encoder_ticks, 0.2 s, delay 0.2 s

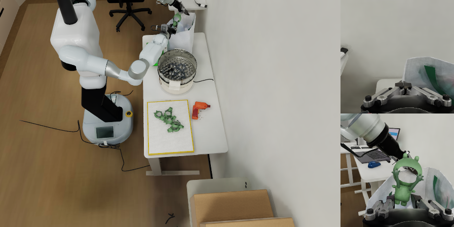R joints 13 80 -63 72 74 -5 -1, 606 300 320, 42 87 -27, 90 -43 1, 34. L joints 123 42 -62 -75 -124 15 -9, 730 433 301, 73 1 -68, -1 -100 -4, 3. Camera 469 -1011 1415, 4 45 -89, 100 -8 0
2195,2954,1334,2863,2888,1987,2042,34,3444,2521,1337,1199,633,2219,1942,3

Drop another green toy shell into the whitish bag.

2187,2970,1339,2847,2885,1989,2040,87,3444,2521,1337,1199,633,2219,1942,0
